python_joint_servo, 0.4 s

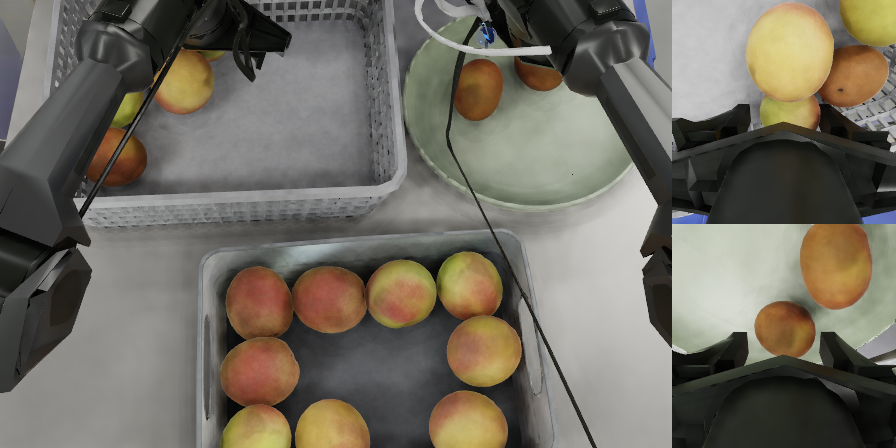R joints 19 137 -126 -21 67 62, 540 -171 48, 40 -22 -89, 57 82 5, 61. L joints -20 143 -134 14 60 -6, 577 139 33, 48 5 -88, 26 95 19, 68. Camera 3 1 726, 47 2 -88, 1 -100 -2
right.servo_j([0.336, 2.399, -2.200, -0.372, 1.173, 1.079])
right.gripper.move(0.061)
left.servo_j([-0.348, 2.499, -2.333, 0.243, 1.043, -0.105])
left.gripper.move(0.068)

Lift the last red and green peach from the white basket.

right.servo_j([0.337, 2.409, -2.185, -0.372, 1.175, 1.086])
left.servo_j([-0.337, 2.507, -2.348, 0.244, 1.051, -0.106])
left.gripper.move(0.052)
